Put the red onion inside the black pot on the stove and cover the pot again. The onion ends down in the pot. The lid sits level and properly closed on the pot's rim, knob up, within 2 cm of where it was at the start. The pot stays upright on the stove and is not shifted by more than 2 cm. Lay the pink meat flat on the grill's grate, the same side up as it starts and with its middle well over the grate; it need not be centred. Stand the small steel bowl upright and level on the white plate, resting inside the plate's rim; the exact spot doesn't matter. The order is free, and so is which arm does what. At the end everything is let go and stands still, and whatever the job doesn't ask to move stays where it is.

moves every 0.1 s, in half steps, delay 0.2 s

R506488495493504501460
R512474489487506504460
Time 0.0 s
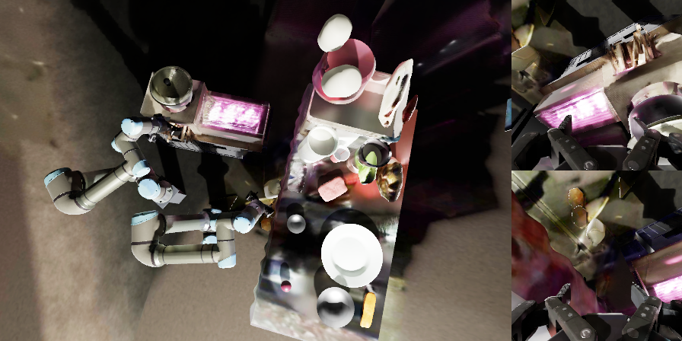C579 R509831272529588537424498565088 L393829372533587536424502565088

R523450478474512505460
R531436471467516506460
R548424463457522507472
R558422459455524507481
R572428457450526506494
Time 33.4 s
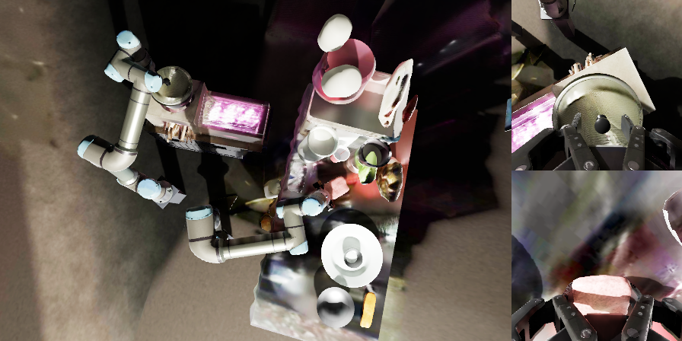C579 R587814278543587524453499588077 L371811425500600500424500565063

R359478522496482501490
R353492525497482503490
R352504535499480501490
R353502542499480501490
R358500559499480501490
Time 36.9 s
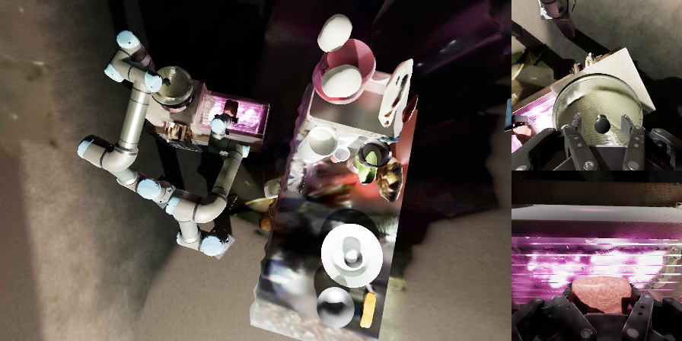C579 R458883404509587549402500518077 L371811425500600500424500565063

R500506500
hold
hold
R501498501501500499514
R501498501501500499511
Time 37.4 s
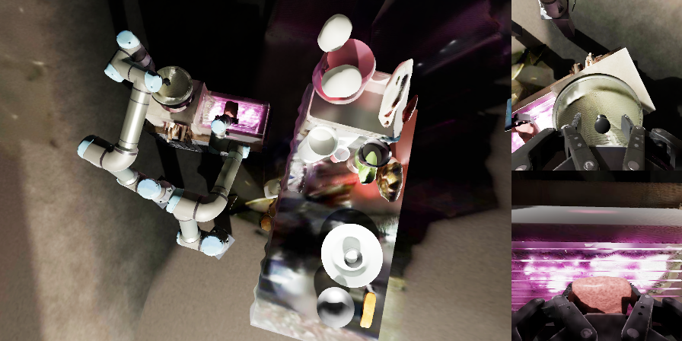C579 R458886403509587549402500518077 L371811425500600500424500565063

R500498500500500500511
R499498499500498500508
hold
hold
hold
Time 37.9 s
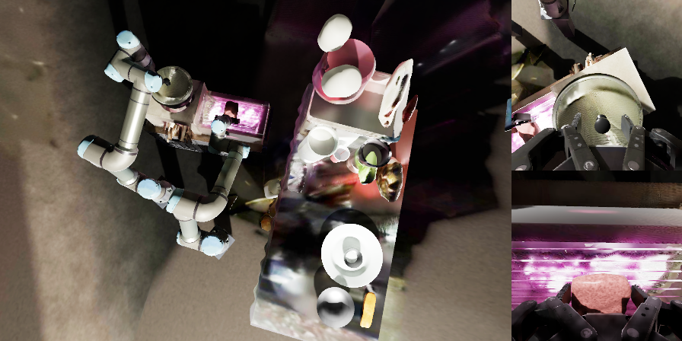C579 R458886403509587549402500518087 L371811425500600500424500565063

hold
hold
R498500489
R497500476
R493496463
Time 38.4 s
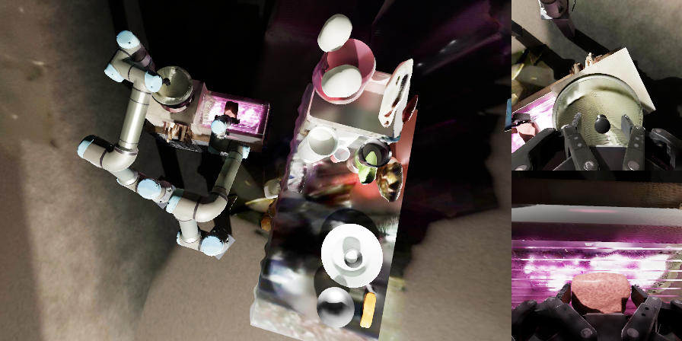C579 R458886403509587549402500517087 L371811425500600500424500565063

R493492460
R491472456
R493452455
R494430459
R494422464
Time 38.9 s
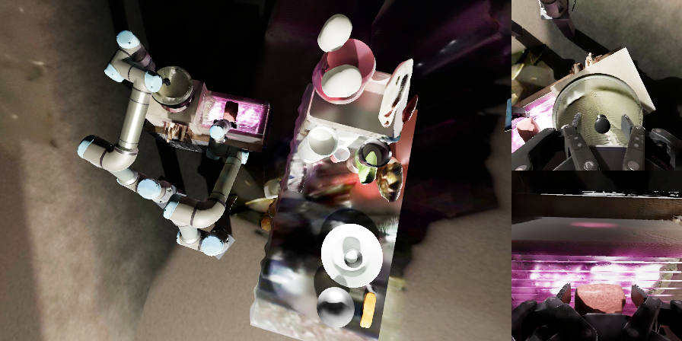C579 R457883395509587549402500517087 L371811425500600500424500565063

R495434477
R496448484
R499476493
R500488497
hold
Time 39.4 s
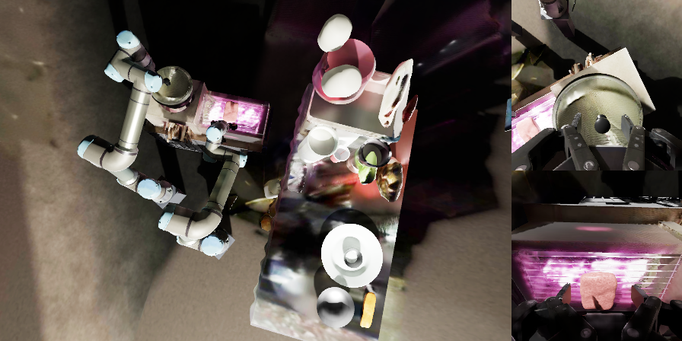C579 R456869388509587549402500517087 L371811425500600500424500565063

hold
hold
hold
hold
hold
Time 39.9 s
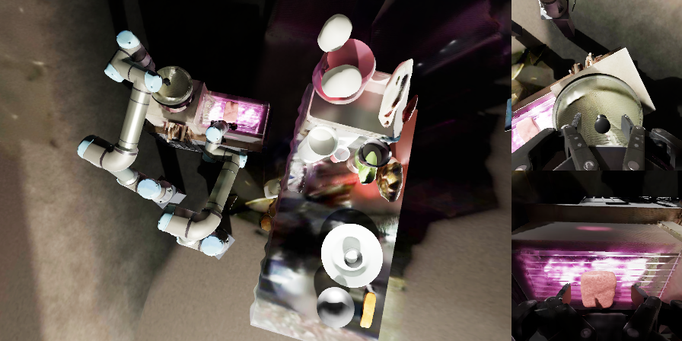C579 R456868388509587549402500517087 L371811425500600500424500565063

hold
hold
hold
hold
hold
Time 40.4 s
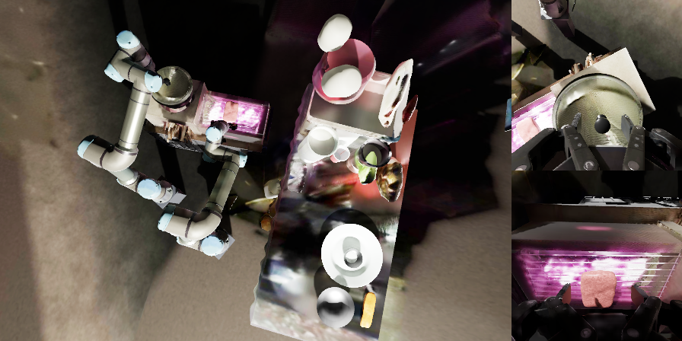C579 R456868388509587549402500517087 L371811425500600500424500565063

hold
hold
hold
hold
hold
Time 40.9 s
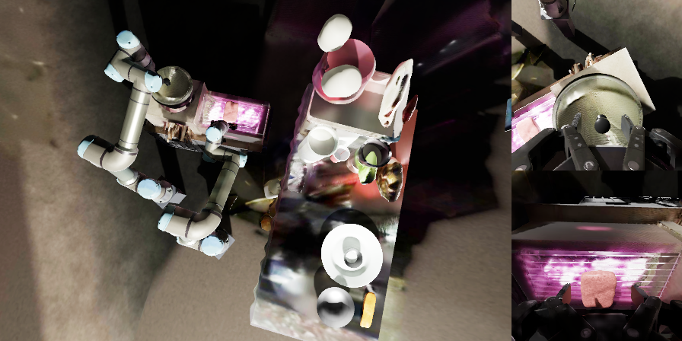C579 R456868388509587549402500517087 L371811425500600500424500565063

done
